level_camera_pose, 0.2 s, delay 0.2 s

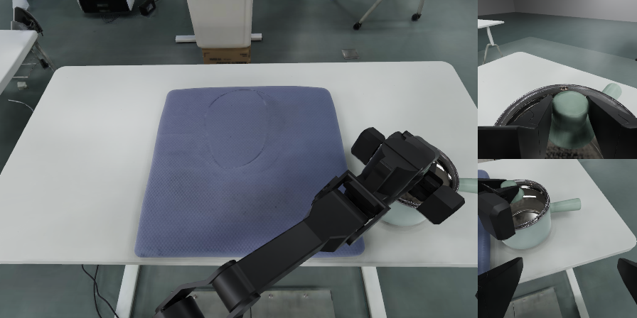R 377 421 102, 22 64 74, 95 2 -30, 86. L 322 472 314, 79 24 57, 58 0 -81, 27. Camera 612, -2 83 56, 100 3 0
R594605276522564574595502470086 L580618329579524557558500419027

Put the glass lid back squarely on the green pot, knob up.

L580619328579524556558501419000
